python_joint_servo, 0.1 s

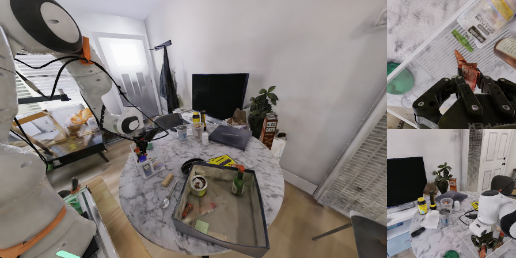R joints 26 23 6 -140 5 163 -97, 389 258 63, -6 5 -100, -83 -56 2, 27. Camera 156 -430 567, 66 59 -47, 63 -77 -8
arm.servo_j([0.453, 0.405, 0.105, -2.450, 0.082, 2.846, -1.696])
arm.gripper.move(0.027)

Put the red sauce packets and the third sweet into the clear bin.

arm.servo_j([0.439, 0.485, 0.121, -2.403, 0.090, 2.893, -1.718])
arm.gripper.move(0.000)
